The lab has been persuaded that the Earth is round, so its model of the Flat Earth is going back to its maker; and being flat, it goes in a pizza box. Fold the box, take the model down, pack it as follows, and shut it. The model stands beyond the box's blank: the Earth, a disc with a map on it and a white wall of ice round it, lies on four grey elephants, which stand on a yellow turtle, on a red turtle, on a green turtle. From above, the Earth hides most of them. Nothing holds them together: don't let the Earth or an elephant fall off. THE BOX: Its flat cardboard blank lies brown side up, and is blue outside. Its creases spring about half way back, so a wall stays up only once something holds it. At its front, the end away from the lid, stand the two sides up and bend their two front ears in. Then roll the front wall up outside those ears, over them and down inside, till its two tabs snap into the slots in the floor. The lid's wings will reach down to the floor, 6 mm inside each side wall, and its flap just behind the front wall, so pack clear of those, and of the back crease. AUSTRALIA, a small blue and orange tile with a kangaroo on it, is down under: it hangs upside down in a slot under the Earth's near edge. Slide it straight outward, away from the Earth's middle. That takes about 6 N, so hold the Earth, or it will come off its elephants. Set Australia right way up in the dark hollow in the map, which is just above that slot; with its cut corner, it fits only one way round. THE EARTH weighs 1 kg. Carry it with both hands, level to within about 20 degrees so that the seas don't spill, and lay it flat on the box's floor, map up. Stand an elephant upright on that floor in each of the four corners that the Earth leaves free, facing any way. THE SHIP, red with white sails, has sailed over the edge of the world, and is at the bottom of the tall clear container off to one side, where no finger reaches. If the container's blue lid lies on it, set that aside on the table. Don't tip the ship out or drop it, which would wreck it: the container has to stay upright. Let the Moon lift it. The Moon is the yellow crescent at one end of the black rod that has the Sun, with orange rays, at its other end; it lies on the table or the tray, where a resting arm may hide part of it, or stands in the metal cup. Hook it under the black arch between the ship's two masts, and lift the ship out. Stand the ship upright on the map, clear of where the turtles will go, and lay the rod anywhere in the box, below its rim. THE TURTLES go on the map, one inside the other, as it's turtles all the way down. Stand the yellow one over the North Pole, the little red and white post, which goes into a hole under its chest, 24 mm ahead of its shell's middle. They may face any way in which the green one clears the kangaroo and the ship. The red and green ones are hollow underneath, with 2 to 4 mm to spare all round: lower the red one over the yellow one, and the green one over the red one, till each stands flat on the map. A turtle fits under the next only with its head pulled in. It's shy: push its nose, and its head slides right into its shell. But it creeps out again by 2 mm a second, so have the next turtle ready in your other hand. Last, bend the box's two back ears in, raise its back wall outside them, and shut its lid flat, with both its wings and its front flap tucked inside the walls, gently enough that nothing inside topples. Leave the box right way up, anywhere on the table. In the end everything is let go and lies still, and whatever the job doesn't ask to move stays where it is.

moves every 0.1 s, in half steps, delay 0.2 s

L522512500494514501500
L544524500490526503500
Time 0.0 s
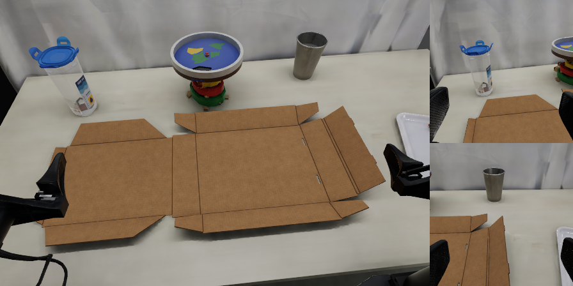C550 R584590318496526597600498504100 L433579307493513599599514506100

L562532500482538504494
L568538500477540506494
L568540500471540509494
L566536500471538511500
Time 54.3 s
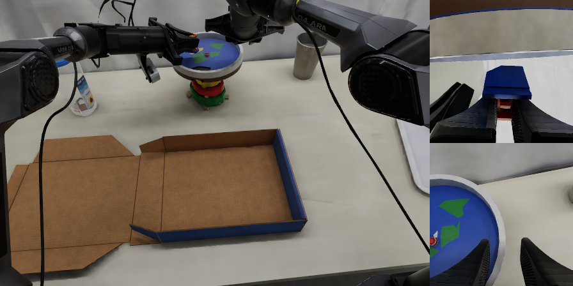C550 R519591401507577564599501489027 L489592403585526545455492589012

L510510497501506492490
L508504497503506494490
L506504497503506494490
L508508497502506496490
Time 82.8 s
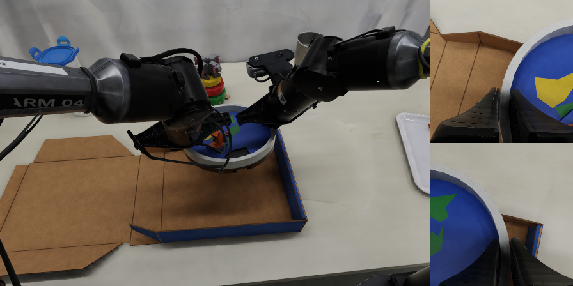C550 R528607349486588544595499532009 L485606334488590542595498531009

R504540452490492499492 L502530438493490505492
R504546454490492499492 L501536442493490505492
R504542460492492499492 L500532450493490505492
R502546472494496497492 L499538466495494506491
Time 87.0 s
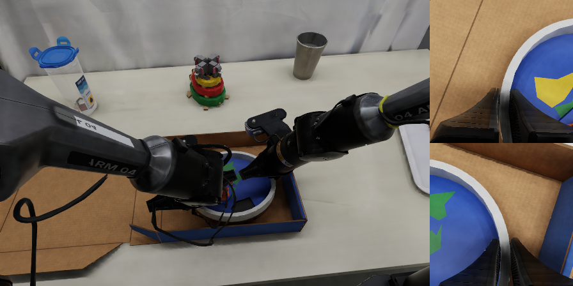C550 R529631336483591539591500540009 L487629319484591539592500539009

R500520498 L497530494
R500524496 L497534494494498499491
R501530494 L497536492494496499491
R503532492 L499538492492496497491
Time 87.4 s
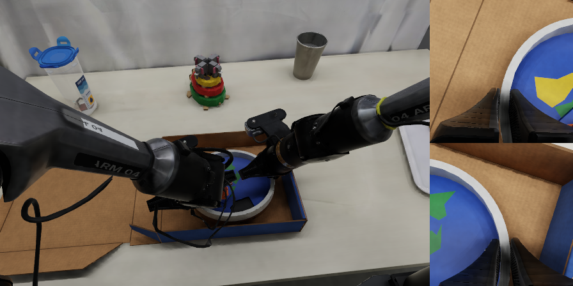C550 R528632337483590540592500540009 L487630320483590540592501539009

R503528492 L499534490492496495492
R505524490494500499492 L499530490492494495492
R503522490494498499492 L501528490492494495492
R503522490494500499492 L501526490492494495492
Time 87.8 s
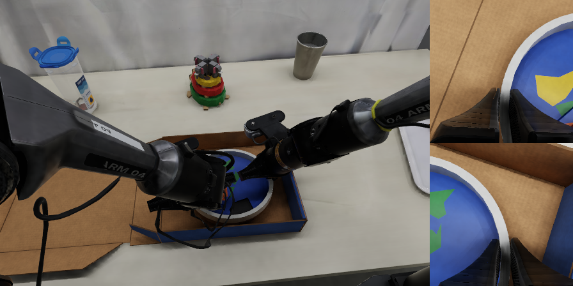C550 R528633337482590541591500541009 L487631320482590540593502538009

R505520490494500499514 L499526490494494495514
R505520490494500499509 L499526490494494495509
R503514490494498499506 L499520492494494495506
R499504492498494500500 L486516495496494502500
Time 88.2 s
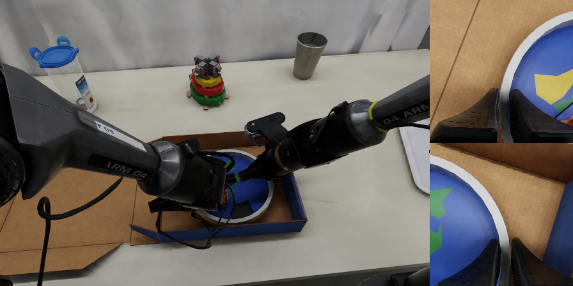C550 R529635337483590540592500539015 L488633319484591539593501537015

R501502494498494498500 L488512495
R500502496 L488508497
L488504499
L488502499
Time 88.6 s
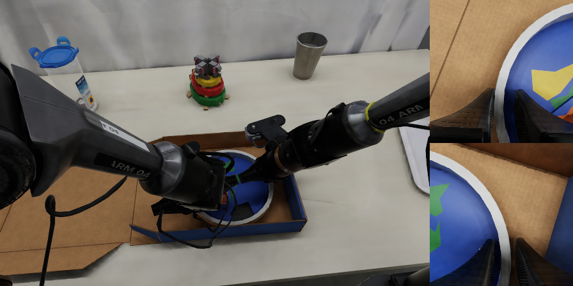C550 R529636336483591538592501539018 L489635319485592537592499538018

L490500499
L492500499
L492500497
L492500497
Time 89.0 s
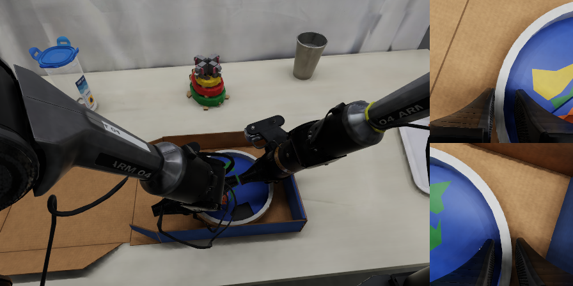C550 R528636336483591538592501540018 L489635319485592537592499539018

L494500499
L496498500
L496498500
hold
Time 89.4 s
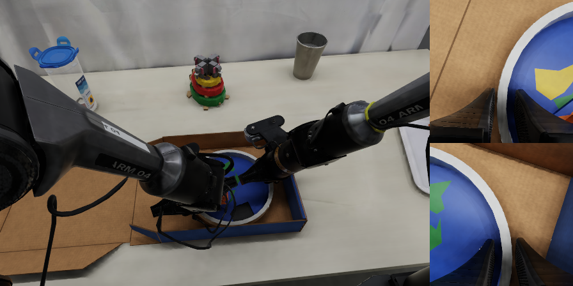C550 R528636336483591538592501540018 L488635318485592537592500539018

hold
hold
hold
hold
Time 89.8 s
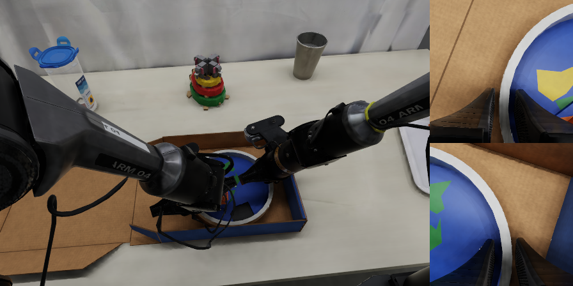C550 R528636336483591538592501540018 L488635318484592537592501539018

L505474494
L507450487
R503474494 L507426487
R507450487 L511414489
R505426488 L498424502496508498500
R503412492 L485440513494510499500
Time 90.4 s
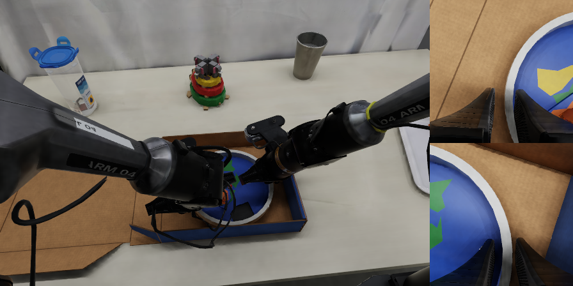C550 R529634335483591537592501540018 L487626317483592536591501541018

R483426488496510502500 L464456523490516499500
R463440485491522505500 L447464531486518497500
R452462480485534509500 L439468535488522495500
R448474477483540511500 L437472535489524493500
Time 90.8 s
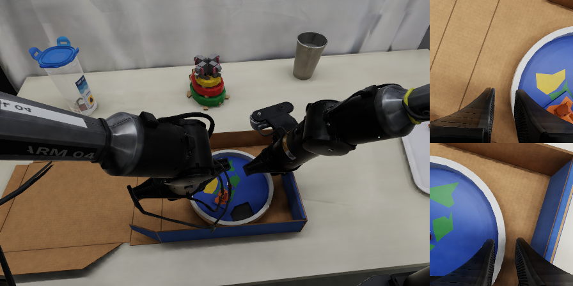C550 R530625333486592536593501536018 L483619318484593533593503537018

R448484477481542510505 L447474533493524491500
R450490475481542508505 L455476532497522492500
R452492476481542506505 L459476530501520492500
R452492476482542504500 L459478530503520492500
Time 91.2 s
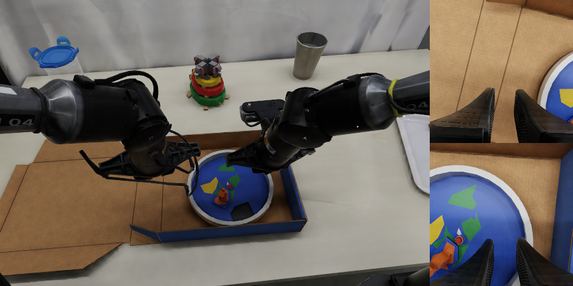C550 R523621330489595530599507515021 L471614323488596526596504528018

R454492476480544504500 L461476531507520493500
R452492476480544504500 L461476533507520493500
R452492474480544504500 L461476533509520495500
R454492474480542502500 L461476533510520495500
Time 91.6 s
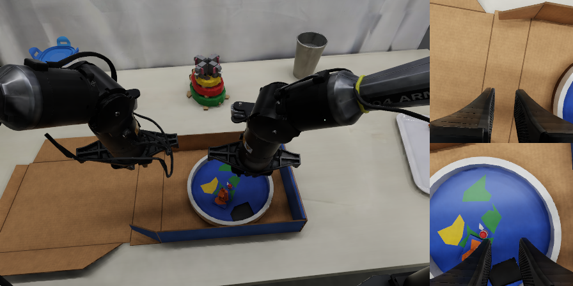C550 R516622326493597521599510490024 L462612327493596526598502519018

R454496474480542500506 L455472536514520495500
R454500474478542500506 L448470540516522495500
R458502474480538498505 L448470542516522499500
R466502479482532498500 L454472538516522501500
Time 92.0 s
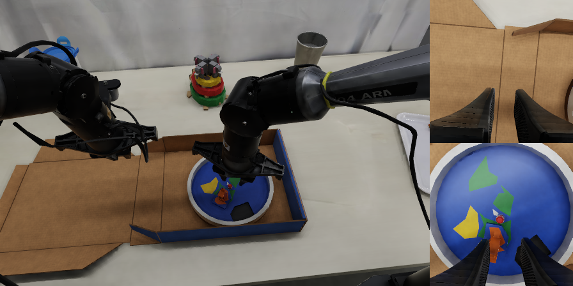C550 R509622323496599511593508465028 L454609330498596528599499511018

R472502481486526497500 L463474535516518501500
R477498486490518499500 L475474534516514499500
R485496491496510500500 L479474532516512499500
R488492495 L483474531516510501500
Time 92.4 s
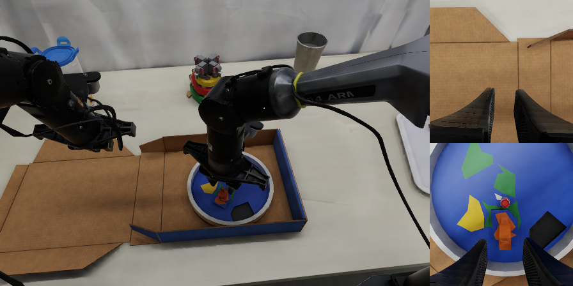C550 R505624320499600502585502448031 L446607333500595531600499501018

R490492497 L485474531516510501500
R492490497 L485476531516508501500
R492490497 L485476531516508501500
R494492497 L487476531516508501500
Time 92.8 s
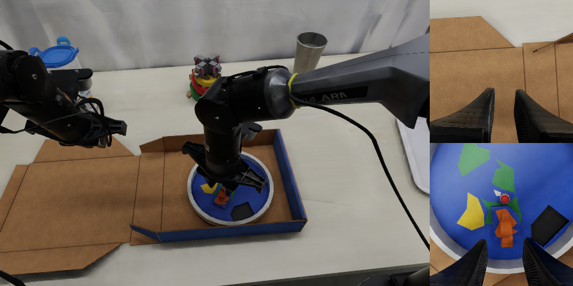C550 R504624319499600501584501445031 L443606335502594533600500496018

R496494500 L487474529516508501500
L492476527514504501500
L496478526512502501500
L498480524512502501500
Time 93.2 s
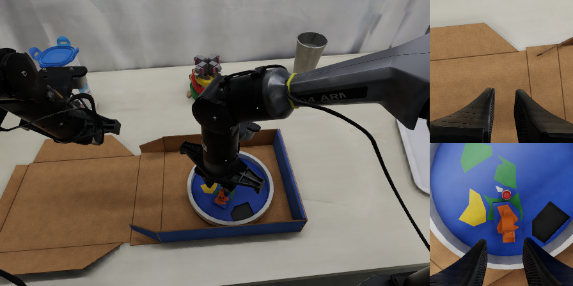C550 R503624319499600501584501445031 L441605336503594535600500492018

L498482522512502501500
L498482520510500501500
L500482520510500501500
L501486516508500501500
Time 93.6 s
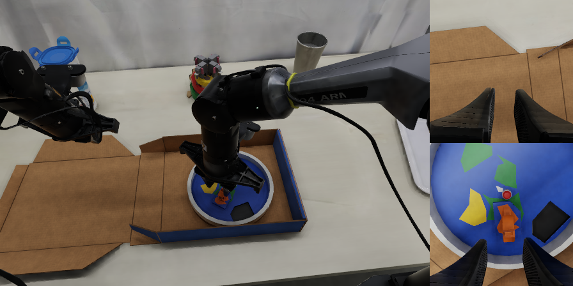C550 R503623319499600501584501445031 L440604336503593536600500492018

L499490512506500501500
L499494506
hold
hold
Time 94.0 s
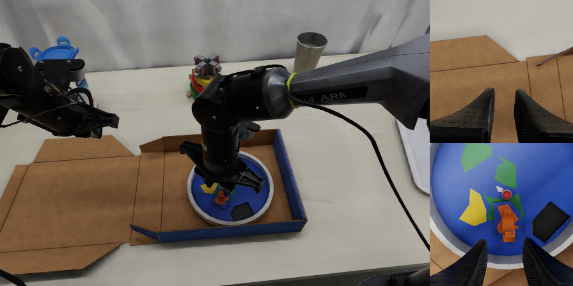C550 R503623319499600501584501445031 L440603339503592540600501492018

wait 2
R506516503500494500500
R511532507500490500500
R511542507500490500500
R509546507500492500500
R508546505
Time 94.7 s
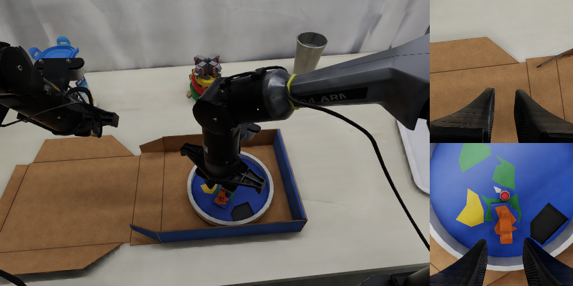C550 R504625319499600500585501448031 L440602339503592540600501492018

R506546505
R506536503
R506524503
R506516503
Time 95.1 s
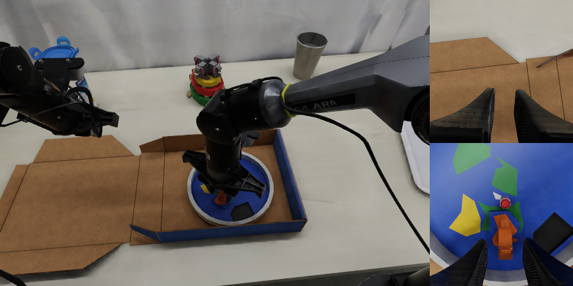C550 R504630319499600501586501450031 L440602339503592540600501492018

R506514503
R506514503
R506514503
R506512503500498498469
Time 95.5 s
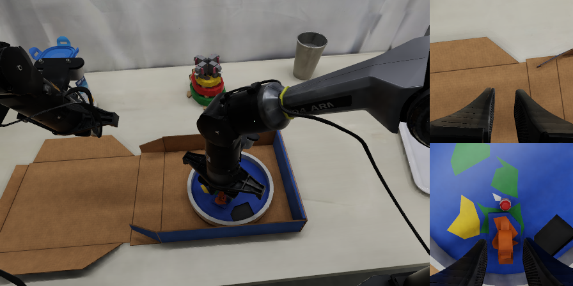C550 R504631319499600501586501450031 L440602339503592540600501492018

R504506502500498500469
R502502500500500500483
R500502500500500500490
R500502500500500500490
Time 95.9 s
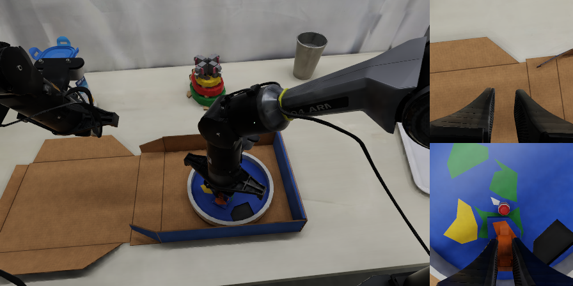C550 R505632319499600501587501450011 L440602339503592540600501492018

R500502500500500500490
R502484500500496500490
R502466498500490500490
R504468496500476500490
R503472492500464500490
R503480492500454500490
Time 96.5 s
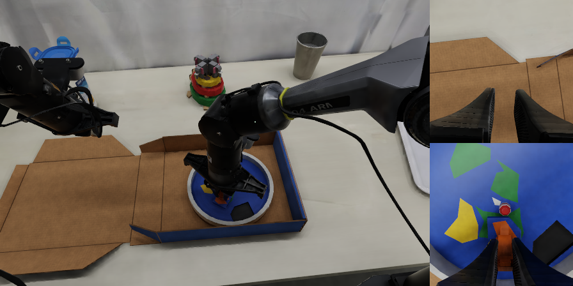C550 R505631320499600501588501453011 L440602339503592540600501492018

R505484488500450498490
R507486489500450498490
R507486489500450498490
R507488491500450500490
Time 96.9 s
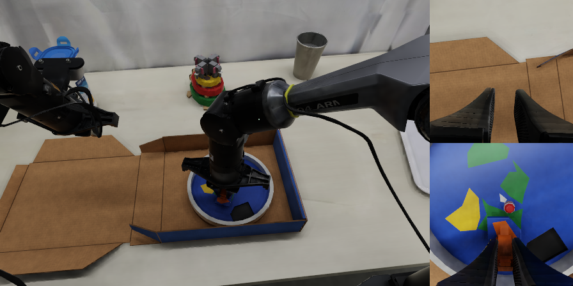C550 R506630319499600501598501479011 L440602339503592540600501492018

R505486490502450500490
R503486490502450500490
R501486492502450502490
R499486490502450502490
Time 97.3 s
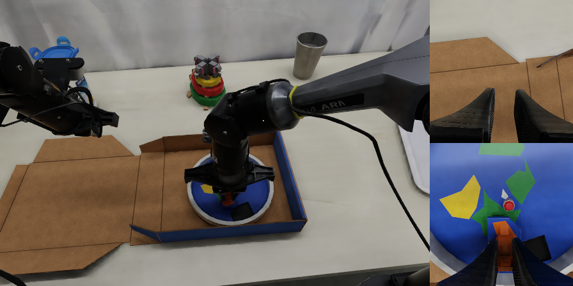C550 R508630318500600500600500502011 L440602339503592540600501492018

R499486490502450502490
R497486492502450502490
R497486492502450502490
R497488492504450502490
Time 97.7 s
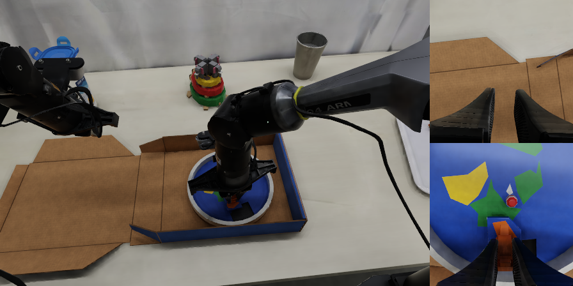C550 R509630317501600499596499528011 L440602339503592540600501492018

R497488492504450504490
R497486492504450504490
R497486492502450504490
R495486491502450502490
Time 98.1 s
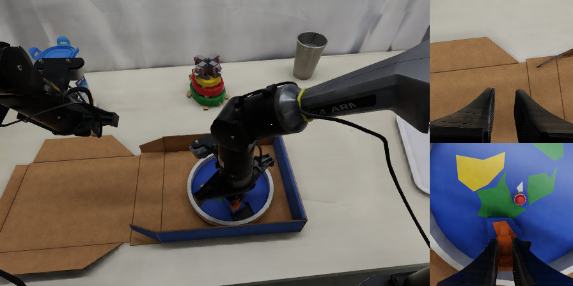C550 R510631316502600499585499552011 L440602339502592540600501492018

R495486491502450502490
R495486490502450504490
R497488490502448504490
R497488492504448504490
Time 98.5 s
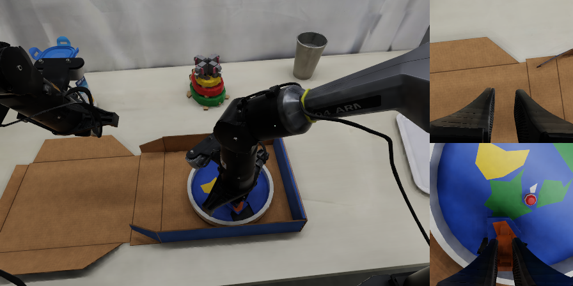C550 R511630315502600499568500573011 L440602339502592540600501492018

R495488491504448504490
R495486491502450504490
R495486491502450502490
R497486492502450502490
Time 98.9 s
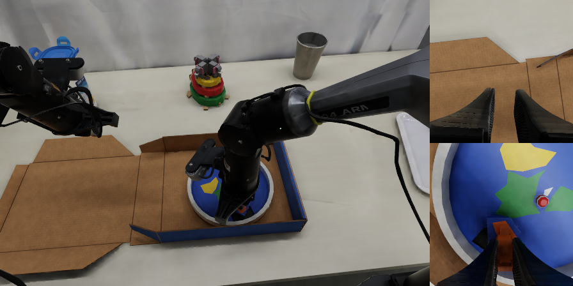C550 R513631314501600499543500590011 L440602339502592540600501492018

R497488490502450504490
R497488490502450504490
R497488492504450504490
R495486491502452504490
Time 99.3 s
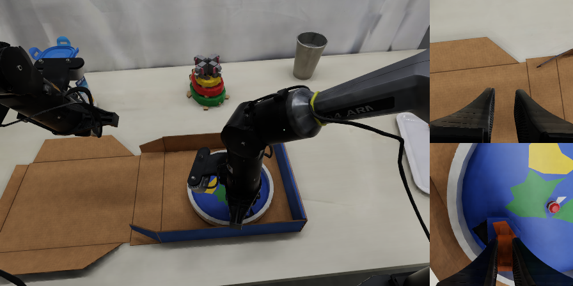C550 R514631313502600499520501598011 L440602339502592540600501492018

R495486491502452504490
R495488491502450504490
R497488490502448504490
R495494490502454504490
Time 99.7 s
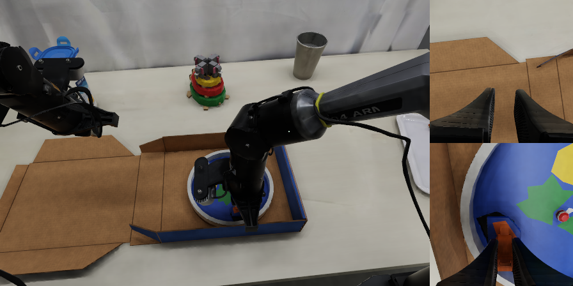C550 R515631312502600499494501600011 L440602339502592540600501492018

R493498491502462504490
R491498493502476504490
R490494495502488504490
R490492495
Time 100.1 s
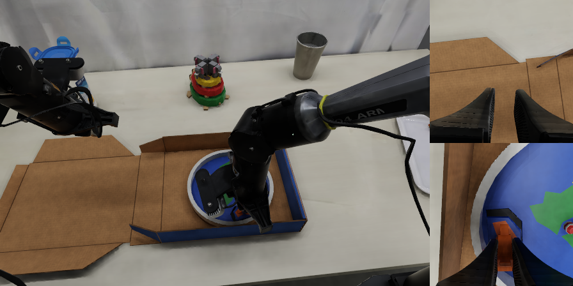C550 R516631311501600500469501595011 L440602339502592540600501492018

R490492495
R490490495
R490490495
R492492497
R494492497
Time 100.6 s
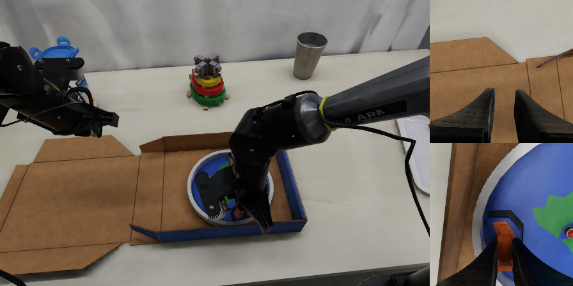C550 R515632311501600500468501595011 L440602339502592540600501492018

R494494499
R496496500
hold
hold
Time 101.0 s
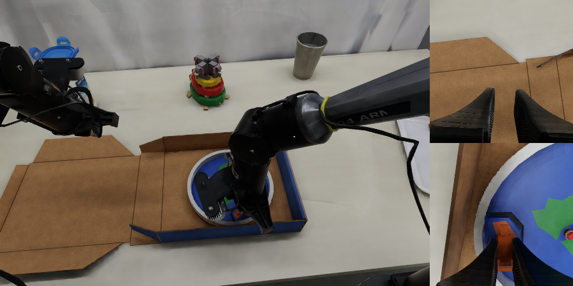C550 R514631311500600500467500594011 L440602339502592540600501492018

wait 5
R500502504503500512490
R499504508506500523490
R499508508509498531490
R501512510509498533490
R501508508506498523490
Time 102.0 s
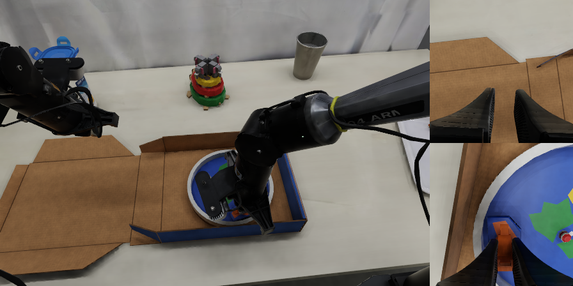C550 R514630311492600502466496594011 L440602339502592540600501492018

R501506506503500512490
R504508504
R506512503
R508514503
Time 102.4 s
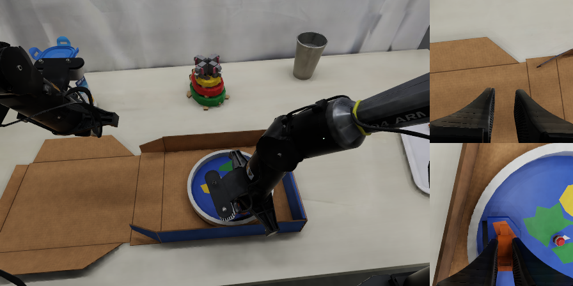C550 R513631311480598505466489593011 L440602339502592540600501492018

R508518503
R508516501
R510516501
R510516499
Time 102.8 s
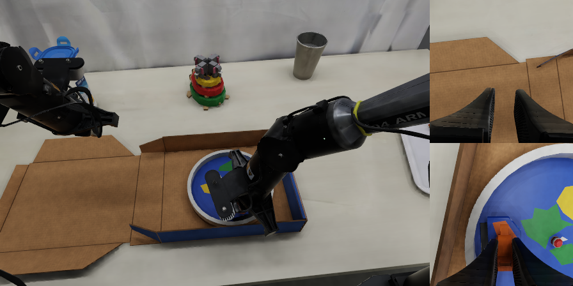C550 R512631312479598505466488593011 L440602339502592540600501492018

R510516499
R510516499
R512516499
R510512499
R508510501
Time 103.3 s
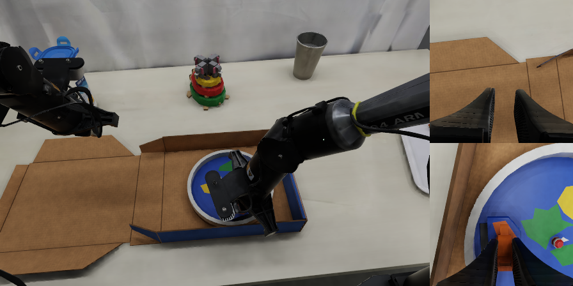C550 R513632312479598505466488593011 L440602339502592540600501492018

R508510501
R508510501
R508506501
R508502499
R512502501
R514502501
R518504504
R520504504
R518504502
R514504499
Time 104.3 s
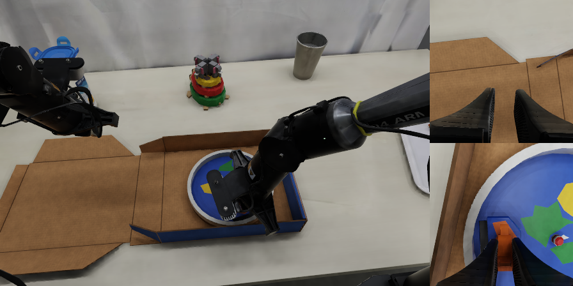C550 R513632312479598505467488593011 L440602339502592540600501492018

R510504495
R511504489
R511504487
R511504485
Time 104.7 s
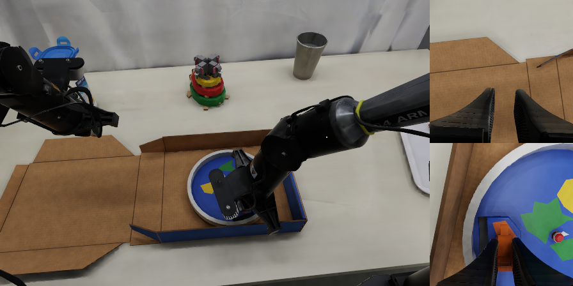C550 R514632312479598505467488593011 L440602339502592540600501492018

R509504487
R507502489
R507502491
R507502493
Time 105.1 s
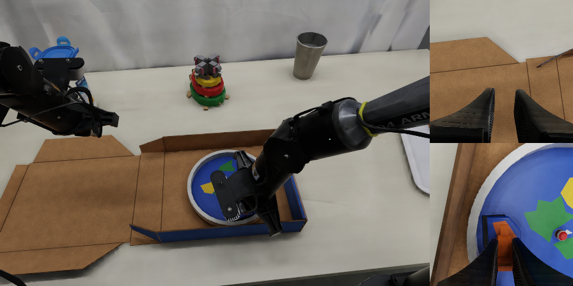C550 R515632312479598505467488594011 L440602339502592540600501492018

R507504495499498494490
R507506495497498492490
R507504495497498492490
R504504496497498494490
